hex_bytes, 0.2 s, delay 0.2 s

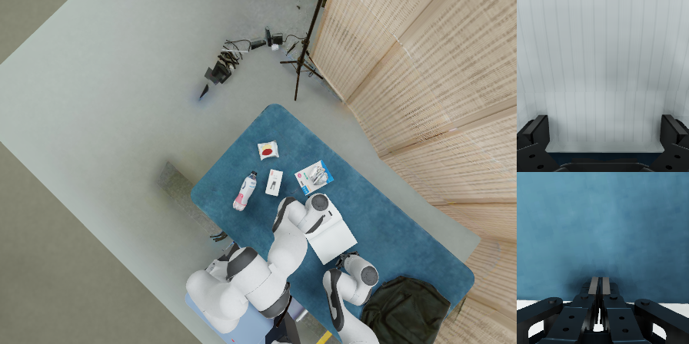R 414 1365 -305, 0 100 -1, -84 0 -54, 2. L 258 1376 -63, 8 99 -12, -84 0 -54, 85. Camera 1385, -1 100 9, 100 1 0

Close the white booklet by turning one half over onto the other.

7DF7FD7D7800800800FFF7FF7FA7FD800800800000
